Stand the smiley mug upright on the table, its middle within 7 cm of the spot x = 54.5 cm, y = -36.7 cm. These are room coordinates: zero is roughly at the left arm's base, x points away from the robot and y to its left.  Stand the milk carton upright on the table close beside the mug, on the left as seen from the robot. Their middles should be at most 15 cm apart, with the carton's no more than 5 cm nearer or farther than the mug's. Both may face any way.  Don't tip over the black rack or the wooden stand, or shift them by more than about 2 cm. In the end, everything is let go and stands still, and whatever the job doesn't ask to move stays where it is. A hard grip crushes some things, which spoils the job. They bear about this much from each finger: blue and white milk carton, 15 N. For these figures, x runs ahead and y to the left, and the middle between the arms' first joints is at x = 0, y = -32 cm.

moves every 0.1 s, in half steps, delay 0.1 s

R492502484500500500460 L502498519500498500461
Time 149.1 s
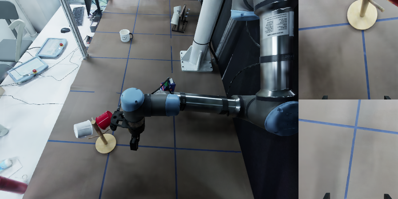C554 R502701741497600500491499600087 L484692325500600495515505599088

R483504468500500500460 L507498537500496500461
R465508437497500499460 L511496574500492500461
R448510410 L517494605503488501490
R428514373496498500461 L525492643503484501470
R414518344496498500476 L532490671503480501484
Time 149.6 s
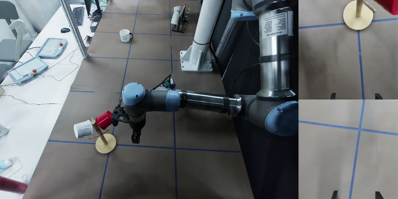C554 R498702735498600500491500600057 L485691332500600495512505599057

R403520322495498498490 L539490692503476501500
R396522308495498498493 L545488705503476501500
R393524301 L555488711503474501500
R391524297495498498500 L564488711503474501500
R391526297 L575488710503474501500
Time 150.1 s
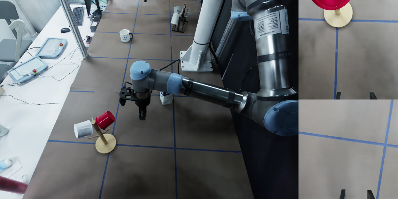C554 R484705709498600497490502599040 L491690361501600496500504600049

R390526295495500498500 L583488709503474501500
R390526295495500498500 L592486704504474500500
R390526295495500498500 L599486701504474500500
R392526295495500498500 L604486692504474500500
R392526295495500498500 L608486683503474501500
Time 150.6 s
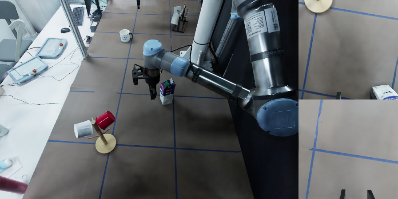C554 R467709679499600495490505599040 L503688392501600498486502599049

R392526295495498498500 L604488665503476501500
R390526295493498499500 L599488650503478501500
R394524303493498499500 L587490625503482501500
R399524309495498498500 L576490608503486501500
R408520327 L560492582503488501500
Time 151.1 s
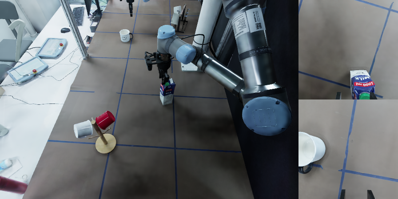C554 R451713649500600492490508599040 L518687416501600499475501597049

R417518342495500498500 L546494564503492501500
R432516368 L530496543501494502500
R442512388 L518496527
R457510416 L510498515
R467506436 L504498509
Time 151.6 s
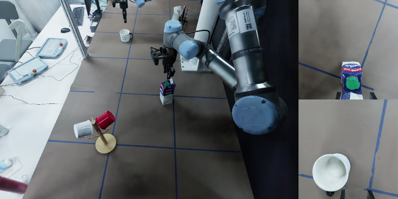C554 R439715627501599490490510599040 L525686425500600500470500596049

R480504459 L503498505
R488502475
R493502486
R497502490
R499500494
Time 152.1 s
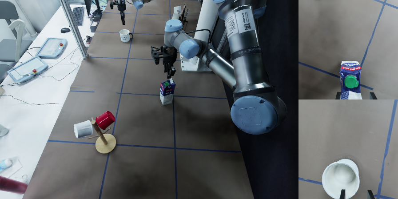C554 R436716621501599489490511599040 L525686426500600500470500595049

R500500496
hold
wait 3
R499516503 L498516496
R498534505 L500532496500502500500
R499560507 L498554492
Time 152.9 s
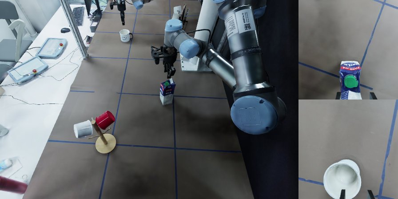C554 R436717620501599489489511599040 L525686426500600500470500596049

R498580510 L499570489500504500500
R500590509 L500576491
R500594509 L502576490
R501590506 L501572493
R501588506 L502568495
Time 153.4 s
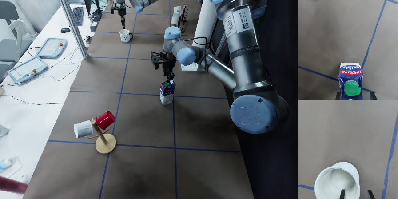C554 R435727621501599489489511599040 L525696425500600500472500596049

R501574502 L502558495
R500562500 L502550495
R500542500500500500460 L503534496
R500526500500500500460 L501522497
R500514500500500500460 L501514497499500498485
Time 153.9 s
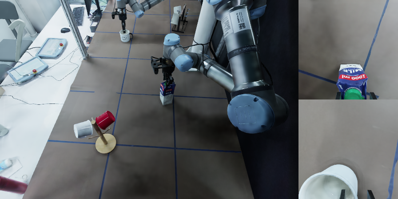C554 R436738621501599489489511599040 L525703425500600500472499596049

R500508500 L501508497499500498485
R500504500500500500468 L501504497499500498485
R500500500500500500483
R501498502500500500492 L499502498500500500492
R502496504500500500492
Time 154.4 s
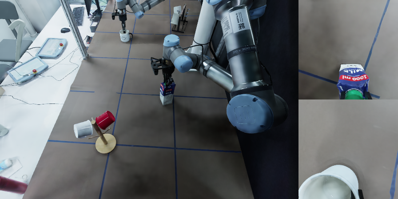C554 R435739621501599489489511599008 L525705425500600500472500596035

R502496504500500500492
R502496504
R501480502 L499486498
R501464502 L501472497
R501452502 L501462497
R497446504 L501456502
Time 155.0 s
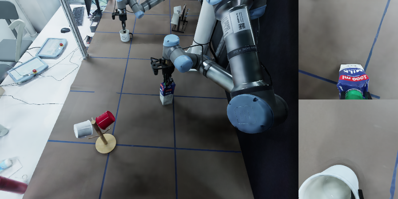C554 R436738621501599489489511599008 L525704425500600500472500596034

R498456505 L502466499
R498468505 L502476499
R498480505 L502484499
R498488505 L502490499
R497492504 L500494500
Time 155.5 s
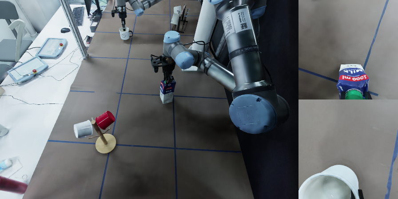C554 R436733621501599489489511599008 L525699425500600500472500596034

R497494504
R499496503
hold
hold
hold
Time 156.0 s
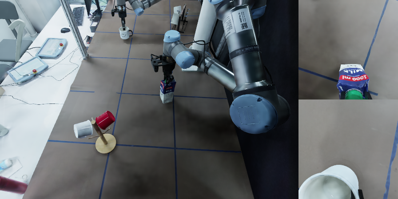C554 R436732621501599489489511599008 L525699425500600500472500596034

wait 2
R506502484 L491502513
R512502470 L484502528
R522502445 L467502551
R532502424 L452502572
R544502397 L433502601
R552500377 L419502621
R561502355 L405502644
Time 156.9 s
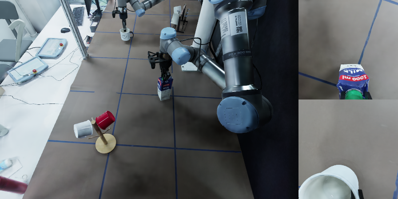C554 R439732614501599489490511599008 L520699433500600500472500596034

R567500339 L394500658
R570502333 L388500669
R570500333 L385500675
R567500344 L382500679
R563500354 L382498679
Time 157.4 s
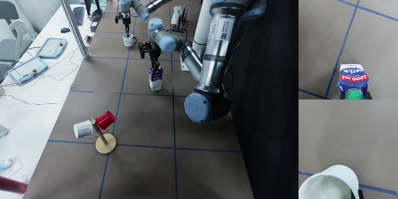C554 R448732591501599489490511599008 L504700456500600500472500596034

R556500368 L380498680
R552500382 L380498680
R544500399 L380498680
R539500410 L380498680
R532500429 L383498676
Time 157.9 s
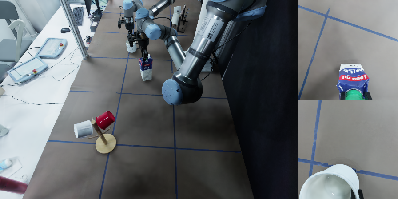C554 R456732573501599489490511599008 L486700483500600500472500596034

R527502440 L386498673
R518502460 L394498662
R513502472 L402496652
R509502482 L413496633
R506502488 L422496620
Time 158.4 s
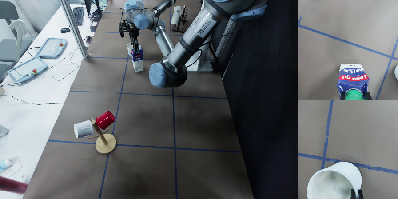C554 R459732566501599489489511599007 L470701507500600500472500596034

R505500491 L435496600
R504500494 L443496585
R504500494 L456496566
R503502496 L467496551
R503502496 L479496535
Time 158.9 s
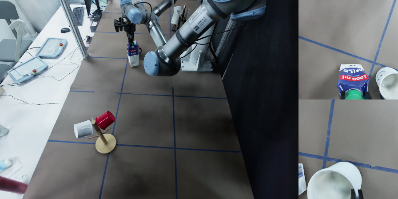C554 R460732565501599489489511599007 L460701522500600500472500596034

L486496522
L491496513
L495496507
L495496504
L497496504
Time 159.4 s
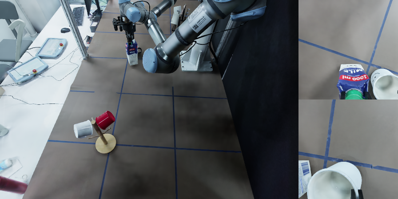C554 R460732564501599489489511599007 L458701525500600500472500596034

L497498504
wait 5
R499502503496500497493 L502512499
R499504507491500495493 L502522499
R496508511486500494493 L502528499
R494510516483500493492 L503532496
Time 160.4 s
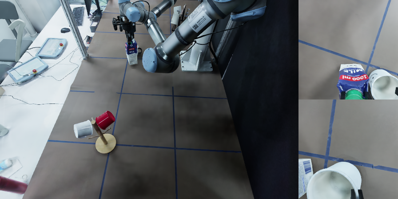C554 R460733564502599487489513599008 L458701526500600500472500596034

R490510520483500493492 L503528496
R492510520484500494492 L503522496
R493506517489500496492 L503516496499500498515
R494504514492500497492 L503510496499500498515
R494502512496502500522 L503508496499500498515
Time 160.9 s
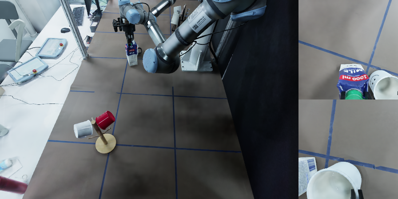C554 R460734565505598479489521597008 L458704526500600500472500596034

R495500509497502499522 L505506496500500500515
R495500509500502500522 L503488496498500501508
R495500509500502500522 L504470498
R496482511500500500518 L502440499
R496464511 L500416500
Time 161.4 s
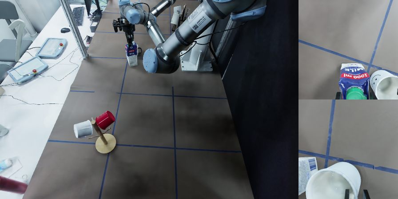C554 R460735566506597478490523597028 L458704525500600500472500596049

R498436510 L497402504
R501414511 L497400504
R501408511 L499414503
R501406511 L499426503
R502420508 L499446503
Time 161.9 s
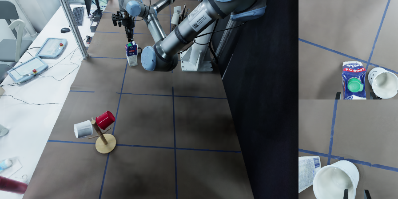C554 R459726568506597478490523597029 L458692525500600499472501596049

R502432508 L497464504
R502452504 L497476504
R501470502 L497484504
R500482500 L497488504
R502490499 L499490503
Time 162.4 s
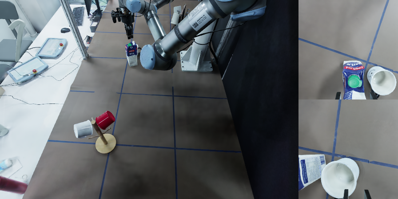C554 R459717569506597478490523597029 L458687525500600499472501596049

R502494499 L499492503
R501496497 L499494503
hold
hold
hold
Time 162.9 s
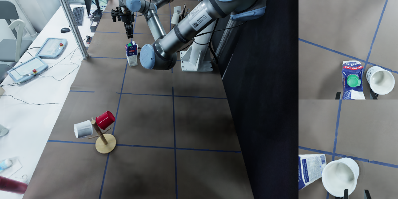C554 R459716569506597478490523597029 L458686525500600500472500596049

hold
hold
hold
hold
hold
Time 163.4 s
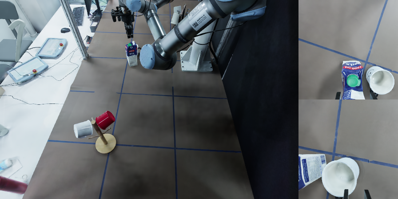C554 R459716569506597478490523597029 L458686525500600500472500596049

hold
hold
hold
hold
hold
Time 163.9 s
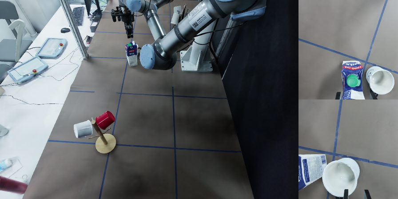C554 R459716569506597478490523597029 L458686525500600500472500596049

hold
hold
hold
hold
hold
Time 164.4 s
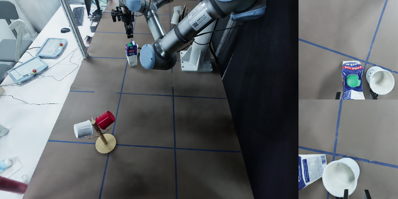C554 R459716569506597478489523597029 L458686525500600500472500596049

done
